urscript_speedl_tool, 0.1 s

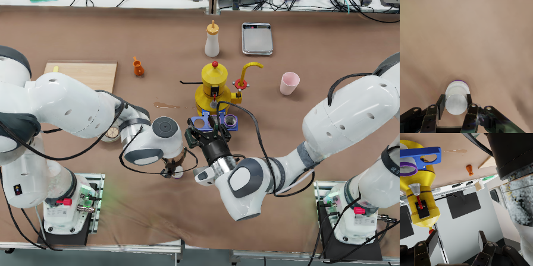R -7 867 473, -37 14 92, -90 -31 -32, 69. L -97 1104 388, 0 100 0, 53 0 85, 37. Camera 1158, -1 90 44, 100 1 0

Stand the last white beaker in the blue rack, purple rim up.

speedl(in_tool([0.000, -0.005, 0.002, 0.00, 0.00, 0.00]), a=5) # right
rq_move(47) # right
speedl(in_tool([0.000, 0.000, 0.000, 0.00, 0.00, 0.00]), a=5) # left
rq_move(255) # left
